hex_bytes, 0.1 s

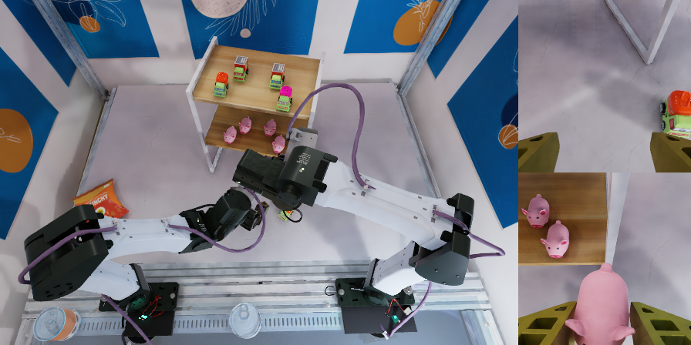R 83 578 356, 21 64 74, 97 -2 -26, 32. L -25 756 348, 45 58 68, 84 -1 -55, 57. Camera 850, -1 87 50, 100 1 0

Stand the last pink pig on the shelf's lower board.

7F275B8437F5805802B7E7E185C82F7E37FC816615
